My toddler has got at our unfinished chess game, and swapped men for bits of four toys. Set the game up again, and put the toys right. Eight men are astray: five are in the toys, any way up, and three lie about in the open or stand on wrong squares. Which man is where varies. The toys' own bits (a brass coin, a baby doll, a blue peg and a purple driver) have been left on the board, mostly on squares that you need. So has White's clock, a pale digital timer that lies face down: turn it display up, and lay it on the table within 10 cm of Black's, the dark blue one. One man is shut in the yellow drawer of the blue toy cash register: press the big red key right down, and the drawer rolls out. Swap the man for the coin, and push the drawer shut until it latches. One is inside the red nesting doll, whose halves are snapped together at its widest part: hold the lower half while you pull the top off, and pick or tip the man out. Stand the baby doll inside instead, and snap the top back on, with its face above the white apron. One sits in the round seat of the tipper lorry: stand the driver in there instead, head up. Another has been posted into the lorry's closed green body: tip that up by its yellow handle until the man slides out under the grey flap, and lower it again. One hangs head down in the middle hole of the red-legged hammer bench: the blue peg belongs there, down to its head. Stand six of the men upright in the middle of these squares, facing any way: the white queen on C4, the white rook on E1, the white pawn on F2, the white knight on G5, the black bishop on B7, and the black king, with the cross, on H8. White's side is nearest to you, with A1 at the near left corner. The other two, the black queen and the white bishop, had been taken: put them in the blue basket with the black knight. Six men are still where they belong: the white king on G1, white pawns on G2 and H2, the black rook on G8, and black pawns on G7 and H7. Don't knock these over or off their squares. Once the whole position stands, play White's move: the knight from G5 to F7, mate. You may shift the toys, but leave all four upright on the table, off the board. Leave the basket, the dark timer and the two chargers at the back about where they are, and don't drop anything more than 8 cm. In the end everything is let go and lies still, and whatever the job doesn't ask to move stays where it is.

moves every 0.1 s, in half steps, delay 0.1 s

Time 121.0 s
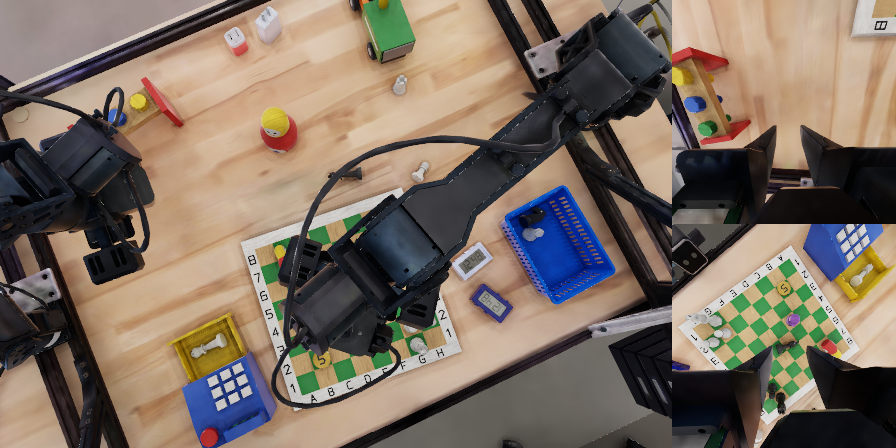C584 R498648242483595473408494538038 L422652273497599515527516405027

R477512482477532497500 L508504464504540505500
R484518485477532497500 L506504464505540506500
R492510493487518499500 L507502466505540506500
R499502498496506500500 L507502466504540505500
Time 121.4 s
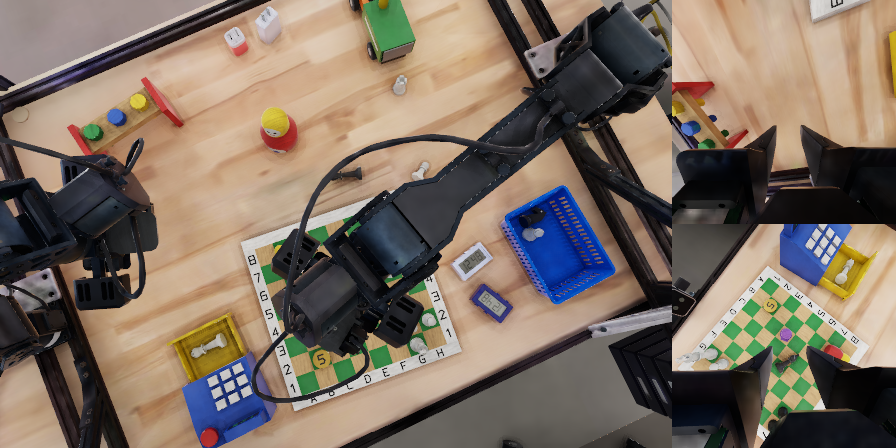C584 R495652240477591465418501557038 L423652266499598519499519402027

R500494500 L507502466504540505500
L507502468504540505500
L505500482503526503500
L502502484503522503500
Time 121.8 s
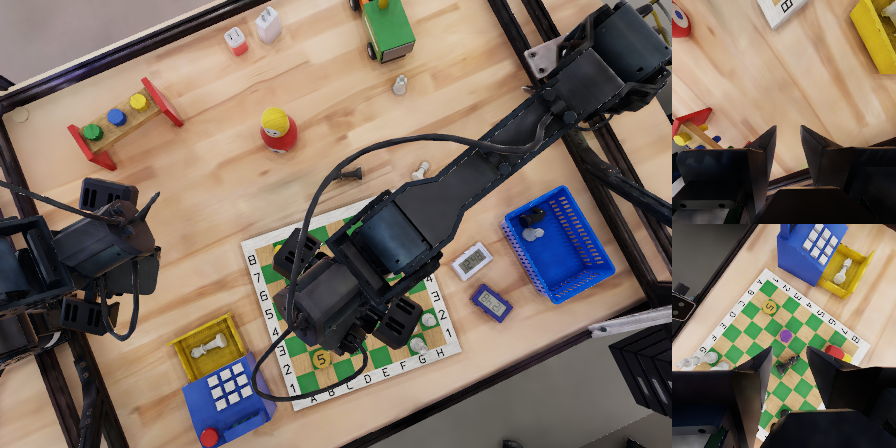C584 R495652240478591465417501556038 L425653260502598521473521406027

L503502481503522503500
L503502481503524503500
L502500490503514501500
L500500491503512501500
